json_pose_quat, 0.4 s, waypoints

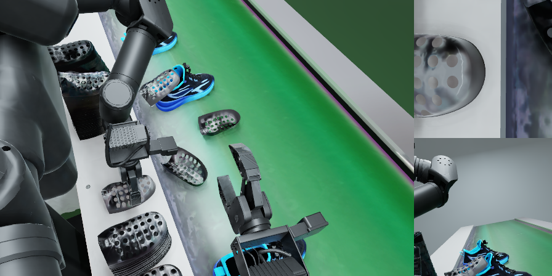R 316 -136 288, 12 99 -2, -18 0 -98, 108. L 95 19 19, -18 1 -98, -1 -100 -1, 108. Camera 153 -413 793, 23 54 -81, 92 -40 0
{"right": {"position": [0.316, -0.136, 0.288], "rotation": [0.699, -0.707, 0.108, 0.019], "gripper": 0.108}, "left": {"position": [0.095, 0.019, 0.019], "rotation": [0.005, -0.996, 0.004, 0.092], "gripper": 0.108}}

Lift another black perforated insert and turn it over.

{"right": {"rotation": [0.698, -0.707, 0.109, 0.019]}, "left": {"position": [0.127, 0.024, 0.079], "rotation": [0.002, -0.992, 0.098, 0.074]}}
